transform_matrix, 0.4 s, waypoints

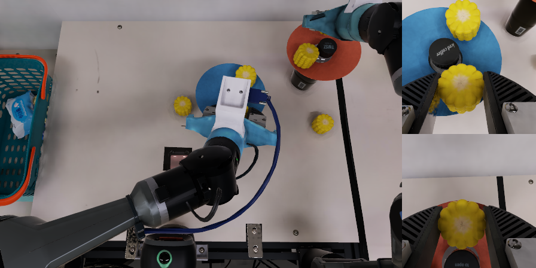R 506 -297 330, 63 -2 -77, -2 -100 1, 42. L 311 -98 298, 64 -24 -73, -24 -96 12, 42. Camera 110 -29 841, 27 1 -96, 1 -100 -1
right matrix: 0.773 -0.016 0.635 0.506 -0.007 -1.000 -0.017 -0.297 0.635 0.008 -0.773 0.330; gripper: 0.042
left matrix: 0.735 -0.235 0.636 0.311 -0.097 -0.965 -0.245 -0.098 0.671 0.118 -0.732 0.298; gripper: 0.042

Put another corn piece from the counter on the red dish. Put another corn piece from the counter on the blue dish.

right matrix: 0.783 -0.016 0.622 0.508 -0.010 -1.000 -0.013 -0.297 0.622 0.004 -0.783 0.319; gripper: 0.056
left matrix: 0.729 -0.244 0.640 0.312 -0.101 -0.962 -0.253 -0.098 0.677 0.120 -0.726 0.291; gripper: 0.056
